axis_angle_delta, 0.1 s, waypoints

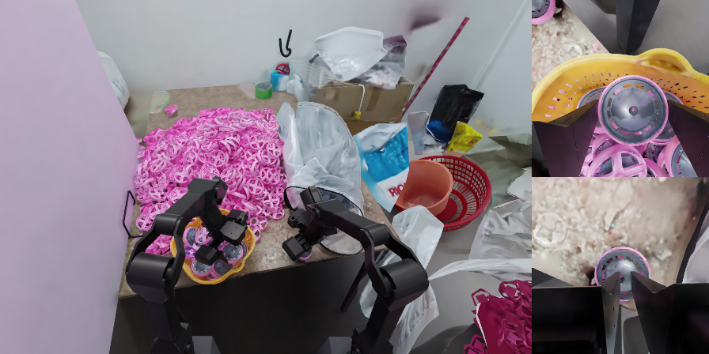R 328 -110 41, 16 15 -98, 61 -79 -3, 10. L 275 119 91, -21 -34 -92, -87 50 1, 62. Camera -124 31 836, 69 -1 -72, 0 -100 2

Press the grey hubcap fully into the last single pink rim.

right position: 0.0 0.0 -1.4; rotation: -0.97 0.03 0.23 0.3; gripper: 1.1
left rotation: 0.99 0.13 0.10 0.3; gripper: 7.5
